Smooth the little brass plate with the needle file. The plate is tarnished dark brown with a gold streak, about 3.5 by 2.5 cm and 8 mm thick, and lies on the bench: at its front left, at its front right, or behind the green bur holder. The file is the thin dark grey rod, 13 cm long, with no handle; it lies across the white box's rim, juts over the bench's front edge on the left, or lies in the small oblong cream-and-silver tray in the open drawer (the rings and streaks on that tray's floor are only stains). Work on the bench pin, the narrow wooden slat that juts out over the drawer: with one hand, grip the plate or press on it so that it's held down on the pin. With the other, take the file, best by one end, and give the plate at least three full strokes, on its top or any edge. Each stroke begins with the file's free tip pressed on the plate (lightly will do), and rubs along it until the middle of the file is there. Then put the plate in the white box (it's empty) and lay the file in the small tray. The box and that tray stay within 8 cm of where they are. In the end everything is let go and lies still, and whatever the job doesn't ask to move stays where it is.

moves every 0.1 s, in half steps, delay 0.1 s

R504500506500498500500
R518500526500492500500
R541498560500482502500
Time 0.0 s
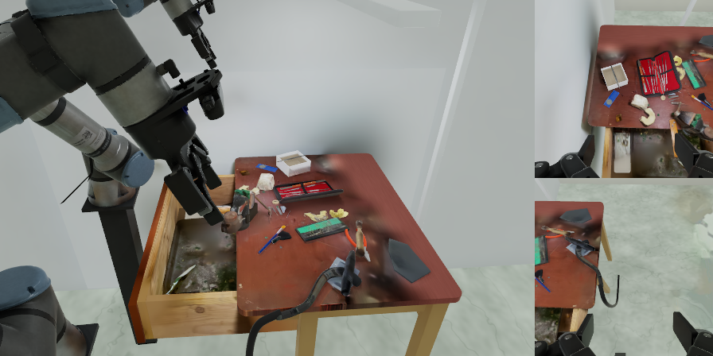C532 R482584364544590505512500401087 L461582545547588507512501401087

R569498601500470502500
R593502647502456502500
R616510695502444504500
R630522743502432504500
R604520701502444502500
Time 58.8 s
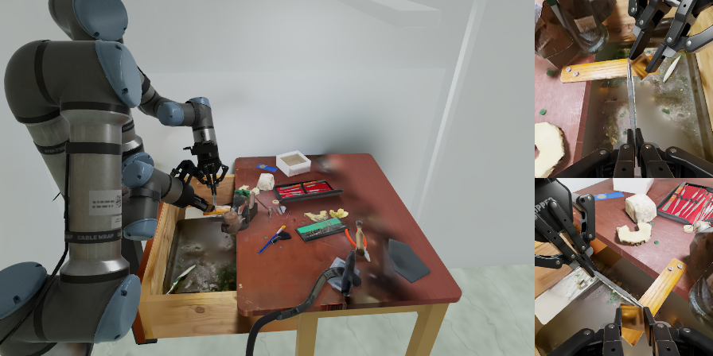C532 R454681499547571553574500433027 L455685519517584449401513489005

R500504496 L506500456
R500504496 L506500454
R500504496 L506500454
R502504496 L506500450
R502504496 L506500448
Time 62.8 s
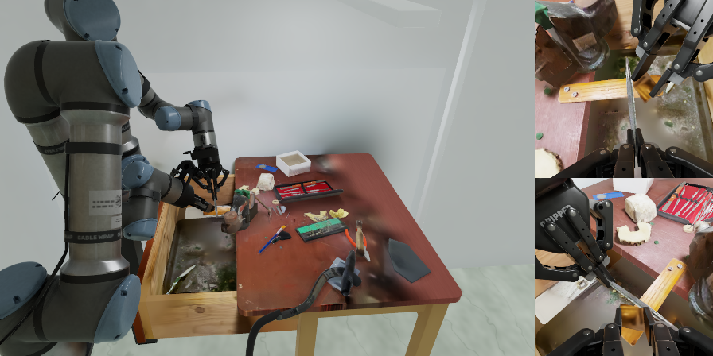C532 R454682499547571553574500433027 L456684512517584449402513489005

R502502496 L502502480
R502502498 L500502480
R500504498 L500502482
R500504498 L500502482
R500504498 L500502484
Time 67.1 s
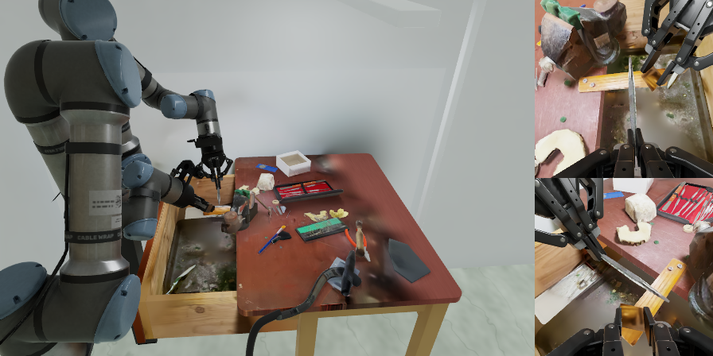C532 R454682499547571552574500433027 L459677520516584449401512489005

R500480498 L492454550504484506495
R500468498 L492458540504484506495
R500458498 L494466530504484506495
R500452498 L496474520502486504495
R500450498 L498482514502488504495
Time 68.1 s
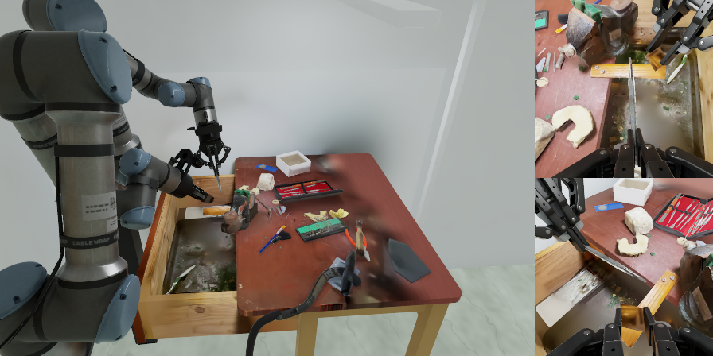C532 R454672498547571552574499433027 L457670527518586452403509478005

R502454500
R508454500498496502490
R514456500496494502490
R518456502494490504490
R522454502492490504490
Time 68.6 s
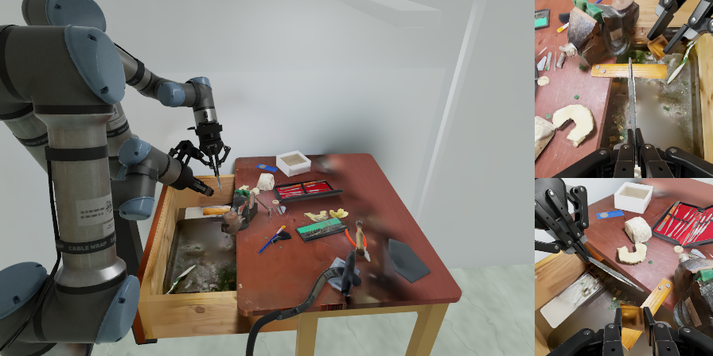C532 R454665498546572552575499434027 L457670527519586453403509478005

R522456502492490504490
R526458502492488506490
R528460502490488506490
R532462502490486506490
R534462502490486506490
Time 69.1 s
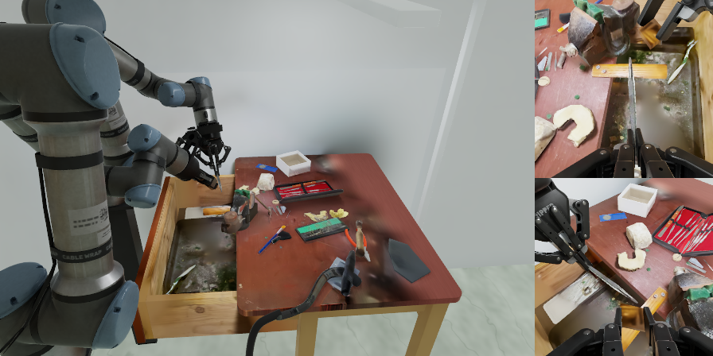C532 R458659499541575551579498439027 L457670527519586453403509478005

R534464502490486506490
R530466502490486506490
R528468502490488506490
R526470502492488506490
R524472502492490506490
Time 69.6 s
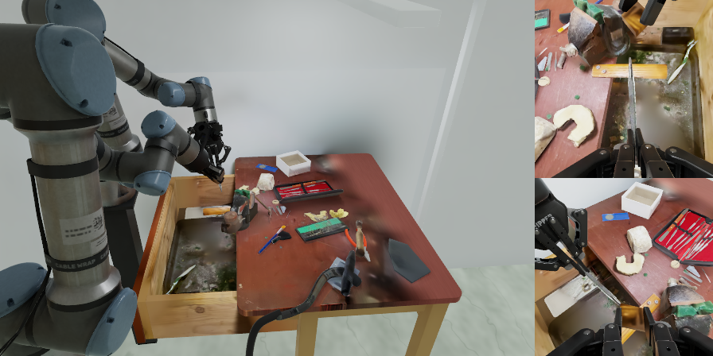C532 R462655499535580549583498445027 L457670527519586453403509478005

R522474502492490504490
R520476500494490504490
R520478500494492504490
R518480500494492504490
R516482500494494504490
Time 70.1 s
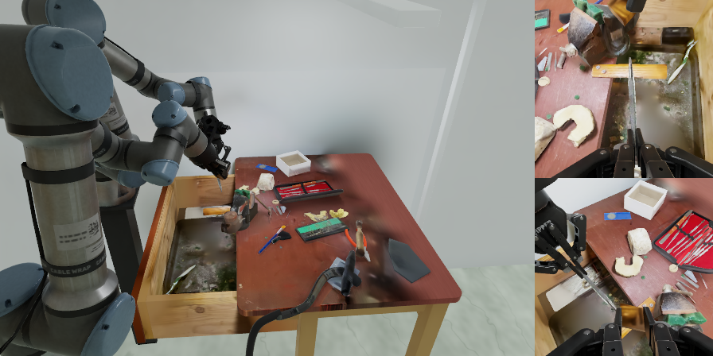C532 R465651499530582548586498449027 L457670527519586453403509478005

R514484502496494502490
R514484502496494502490
R512486502498494502490
R510488500
R510488500498496502490
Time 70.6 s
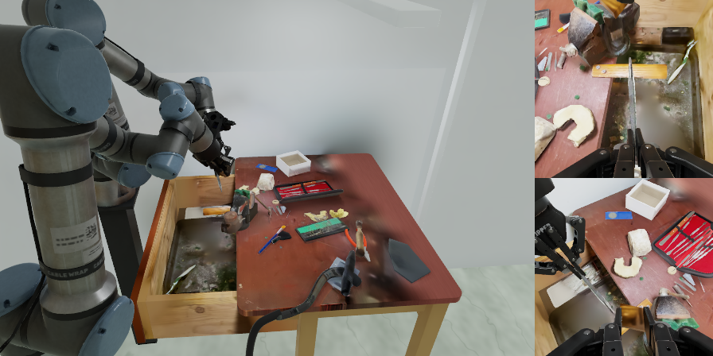C532 R467649499528584546588498452027 L457670527519586453403509478005

R508490500
R508490500
R508490500498498502490
R508490500
R508490500498498502490
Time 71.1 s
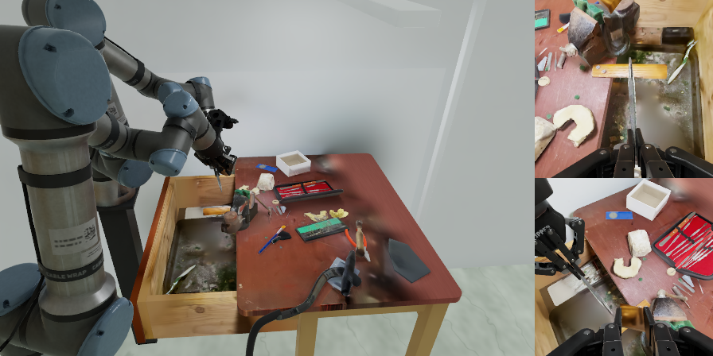C532 R469648499526585546589498454027 L457670527519586453403509478005

R508490500
R506492500498496500490
R506492500
R506492500
R506490500498498500490
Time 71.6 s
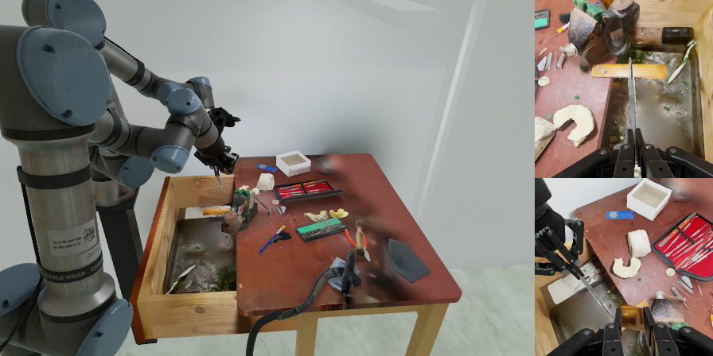C532 R469648499525586545589498455027 L457670527519586453403509478005

R508490500
R506490500498498502490
R506492500
R504494500
R502496500
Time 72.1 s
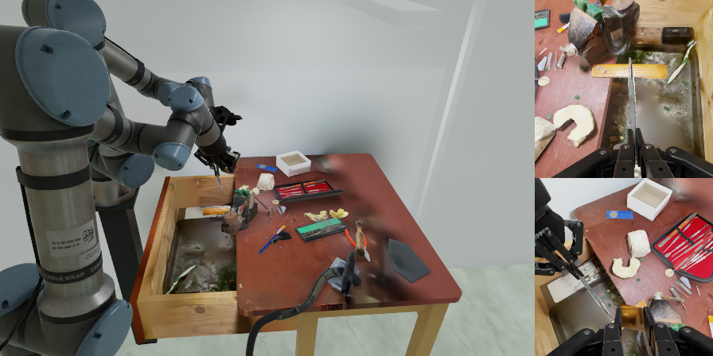C532 R470647499524586545590498456027 L457670527519586453403509478005

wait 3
L498502502
L498510504500496504495
L496520510502490508495
L492534514504482514495
L488548520506474520495
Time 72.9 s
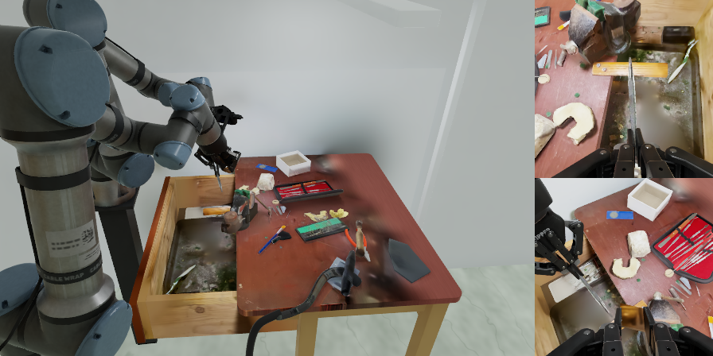C532 R470646499524586545590498456027 L457671528518587453403508476005

L484562524508466524495
L480572528510458528495
L476582532512450532495
L472588534512442534495
L470592536514436536495
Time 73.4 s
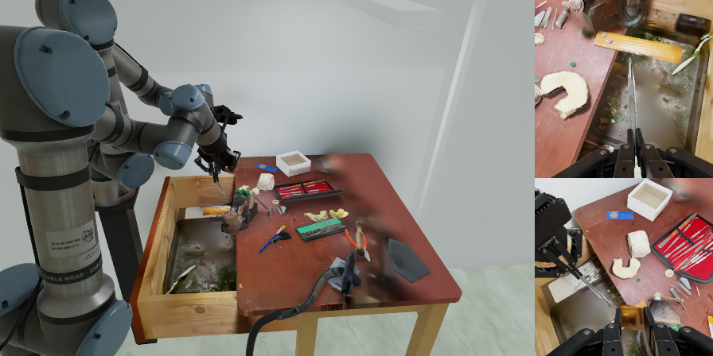C532 R470646499524586545590498456027 L455680532515591461409497459005

L466594536516430536495
L462592536520426536495
L458590536522424534495
L456584536522420532495
L454580534524420528495
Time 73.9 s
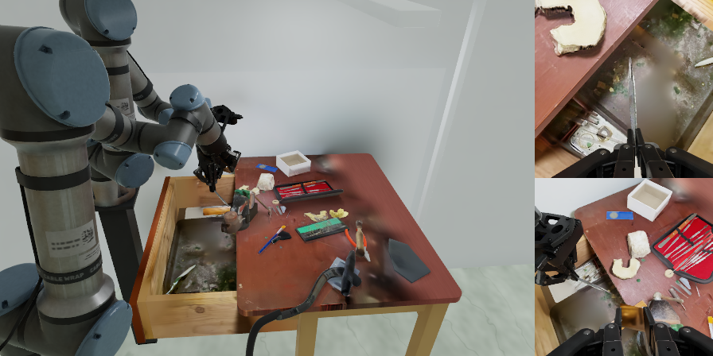C532 R470646499524586545590498456027 L450695538509597475434487426005

L452572532524418526495
L452564530526420522495
L452556528526422520495
L452548526524424516495
L454540522524430512495
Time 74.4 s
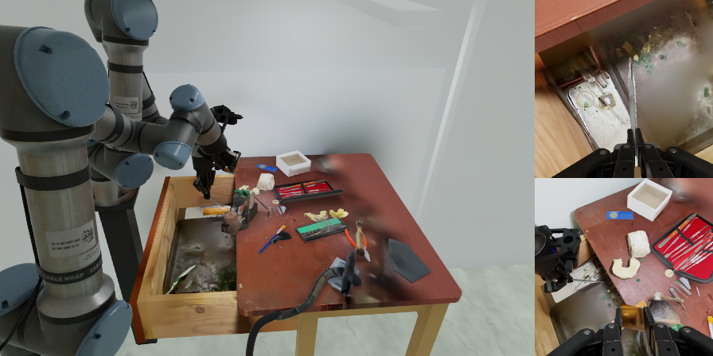C532 R470646499524586545590498456027 L443704543504599490468492406005

L458532520522434510495
L462524516520442506495
L466518512516450504495
L472514510514460504495
L480510506510472502495
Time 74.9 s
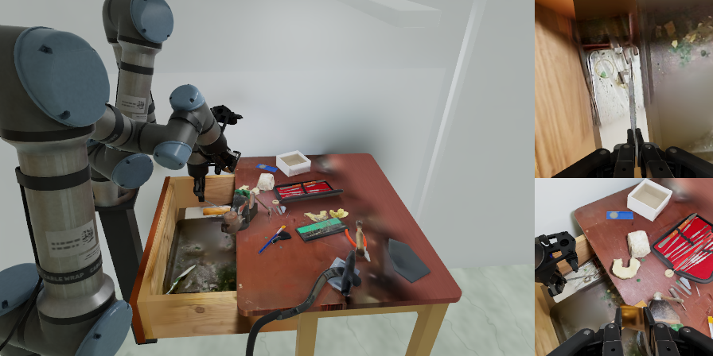C532 R470646499524586545590498456027 L438709546501600502501502400005

L486506504506482502495
L492504500504490502495
L496502500
hold
hold
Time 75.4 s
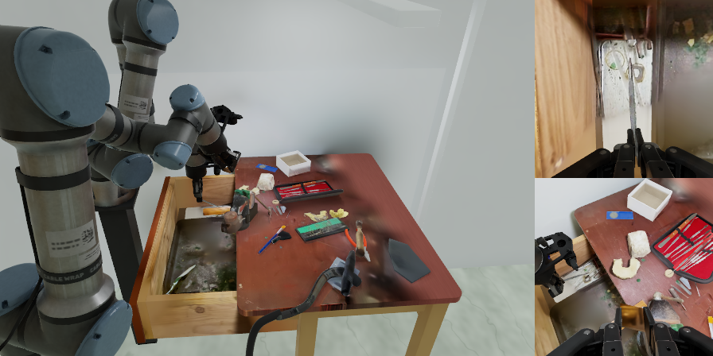C532 R470646499524586545590498456027 L436710547500600506511506401005

hold
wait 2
R502500506
R510498518
R518496540
R533492564498498500490
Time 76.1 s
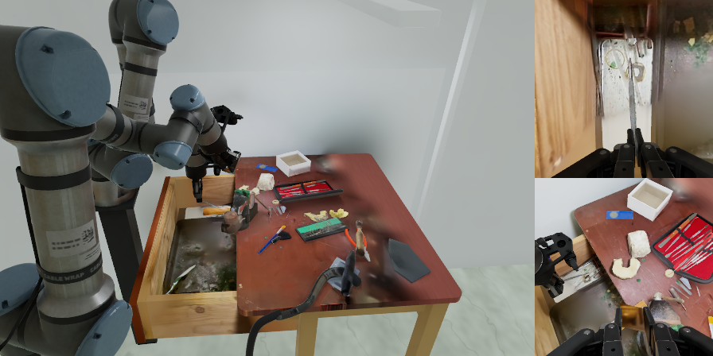C532 R471646501524586545590498456027 L436710547499600506511506401005

R547490590
R561490613496496500490
R573494633496494502490
R585498649496494502490
R597504661494494502490
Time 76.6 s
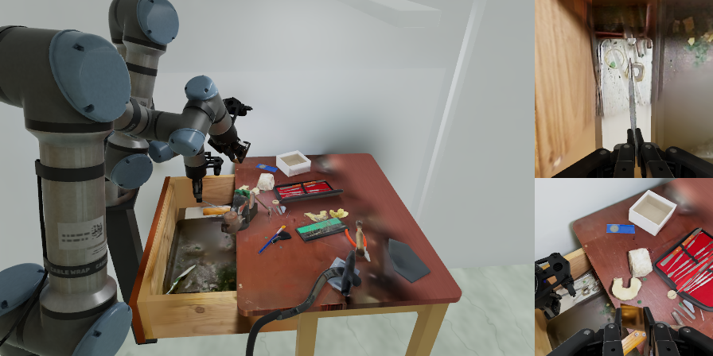C532 R478645514523587544591498458027 L435710547499600506511506401005

R606512669494494502490
R614520671494494502490
R620530669494494504490
R623540661494494504490
R623548651494492504490
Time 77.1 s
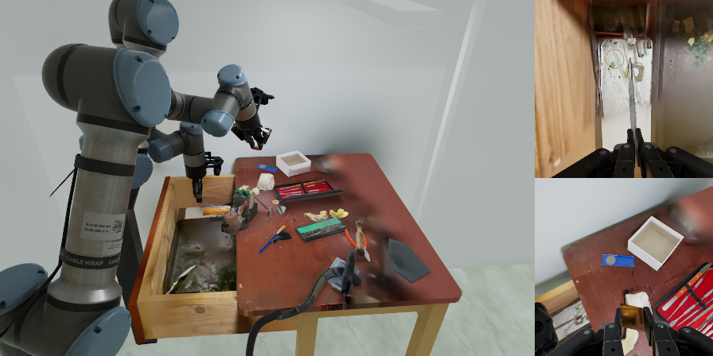C532 R495648542520589541592498461027 L436710547499600506511506401005

R623556639496492504490
R619564623496492504490
R613568607496494504490
R607572591496494504490
R597572575496494502490
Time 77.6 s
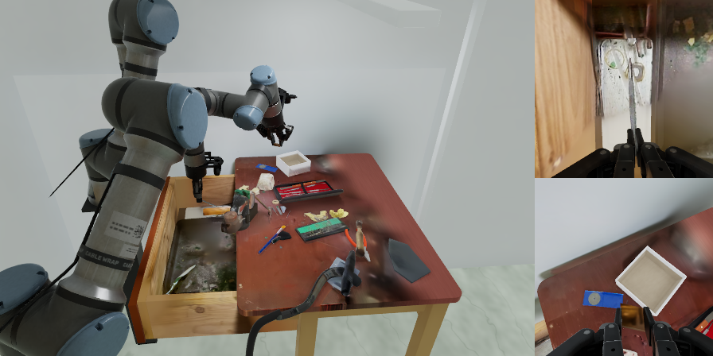C532 R511656560516590540593499464027 L436710547499600506511506401005

R587570561496496502490
R574564547498496502490
R562556535
R550546524498496502490
R536534516
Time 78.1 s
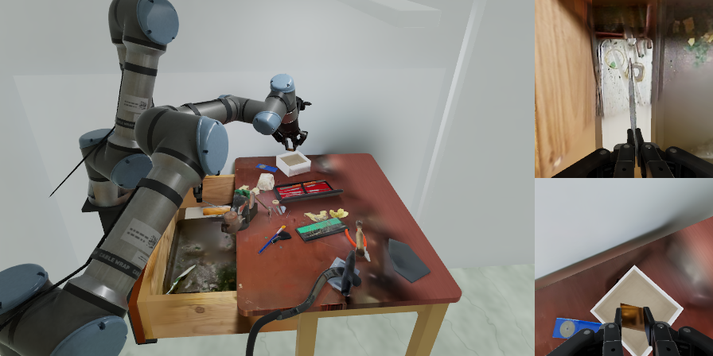C532 R524666570514591539594499467027 L436710547499600506511506401005

R524522508
R514512504
R508506502
R506504500
R504502500
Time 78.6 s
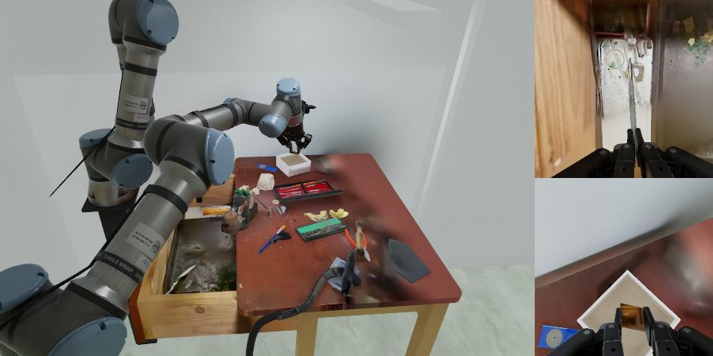C532 R527669571513591538595500468027 L436710547499600506511506401005

hold
hold
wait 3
R496506504 L500508498
R492512508 L500516498
R490520510 L498528496
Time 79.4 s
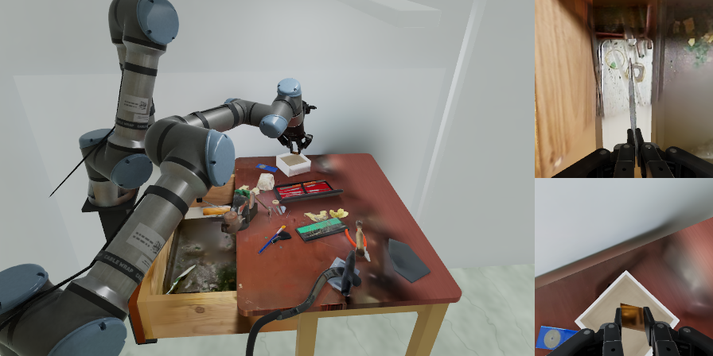C532 R527669571513591538595500468027 L436710547500600506511506401005

R490526512 L498534496498500498495
R490526510 L498534496
R494526508 L494534496
R496526506 L490532496
R496526504 L488530494
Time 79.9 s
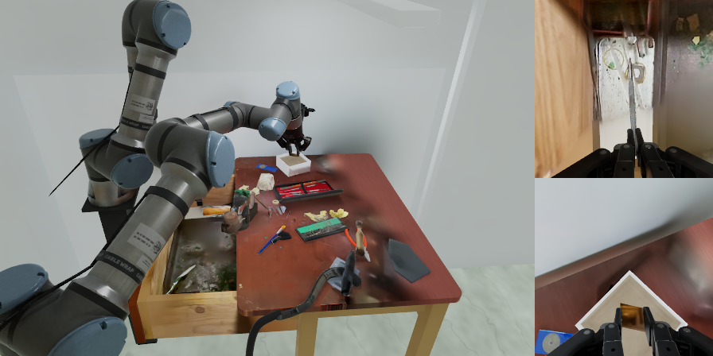C532 R526673572513591538595500468027 L436715547500600506511505401005

R498524502 L486528494
R498520502 L488522494
R498518502 L488520494
R498516502 L490520496
R498516502 L490518496
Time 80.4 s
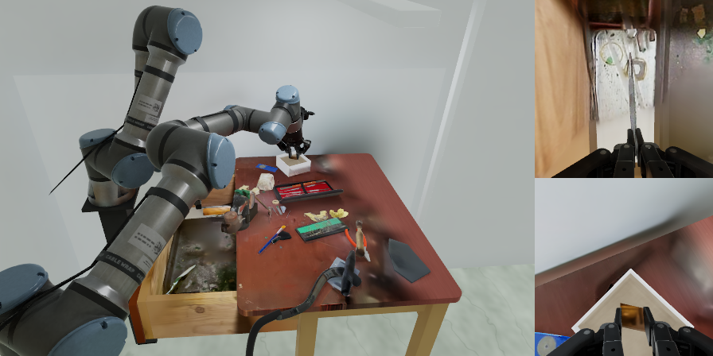C532 R526676572513591538595500468027 L434718547501600506511505401005

R498516500 L492518496
R498514500 L492518496
R498514500 L492516496
R498512502 L492516496
R498512502 L494514496
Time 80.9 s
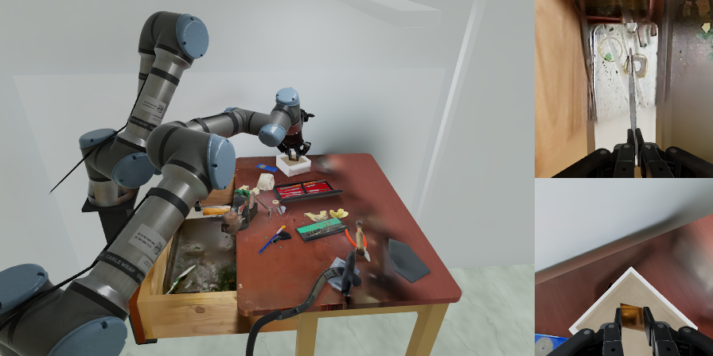C532 R526678572513591538595500468027 L433721547501600506511505401005

R498510502 L494510496
R498508502 L496510496
R498506502 L496508496
R498506502 L496510496
R498508500 L496510496
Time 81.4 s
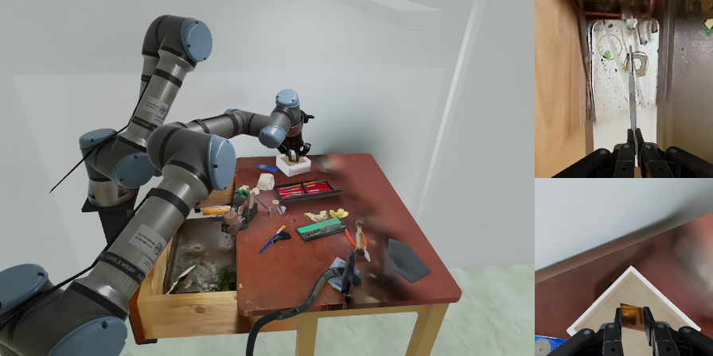C532 R526679572513591538595500468027 L433722547501600505511505401005

R498508500 L496510496
R498506500 L496510496
R498506500 L496510496
R500506500 L496510496
R500506500 L496510496
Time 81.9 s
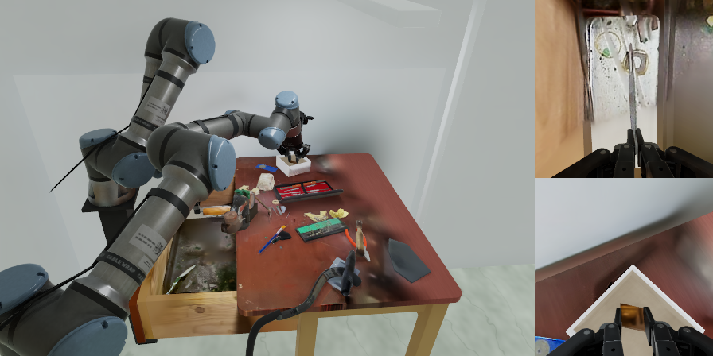C532 R526680572513591538595500468027 L432723547501600505511505401005

R500506500 L496508498
R500504500 L496508498
L498508498
L498506498
L498504498
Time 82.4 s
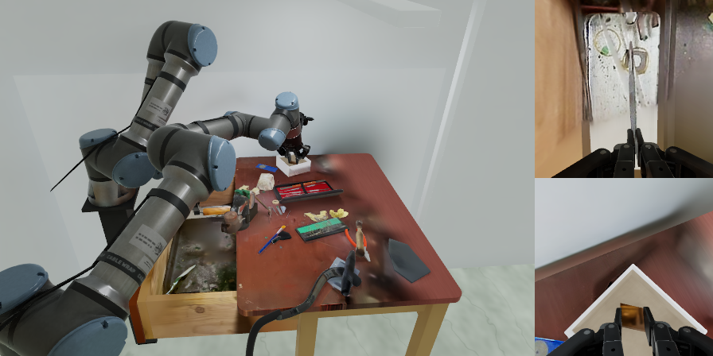C532 R526681572513591538595500468027 L432725547501600505511505401005

R500500500500500500514 L498502498500500500514
R500500500500500500508 L498502498500500500511
R500500500500500500508 L498502498500500500511
R500500500500500500508 L498502498500500502511
R500500500500500500508 L500500498500500502509
